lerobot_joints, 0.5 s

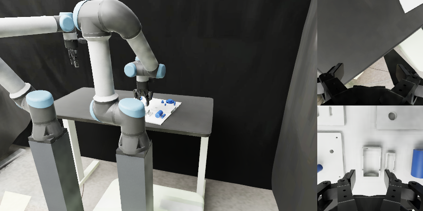R joints -189 -92 136 -134 -90 1, 380 -177 83, -1 0 -100, -18 -98 0, 47. L joints -204 -118 115 -88 -89 18, 330 253 326, 2 1 -100, -67 -74 -3, 85. Camera -807 -576 585, 90 22 -38, 24 -97 -1
{"right_j1.pos": -189.3, "right_j2.pos": -92.3, "right_j3.pos": 136.3, "right_j4.pos": -133.6, "right_j5.pos": -90.1, "right_j6.pos": 1.1, "right_grip.pos": 55, "left_j1.pos": -204.1, "left_j2.pos": -117.5, "left_j3.pos": 114.9, "left_j4.pos": -88.4, "left_j5.pos": -88.8, "left_j6.pos": 17.7, "left_grip.pos": 100}

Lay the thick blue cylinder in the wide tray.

{"right_j1.pos": -195.4, "right_j2.pos": -93.9, "right_j3.pos": 138.0, "right_j4.pos": -134.1, "right_j5.pos": -90.1, "right_j6.pos": -5.0, "right_grip.pos": 55, "left_j1.pos": -204.1, "left_j2.pos": -117.5, "left_j3.pos": 114.9, "left_j4.pos": -88.4, "left_j5.pos": -88.8, "left_j6.pos": 17.7, "left_grip.pos": 100}
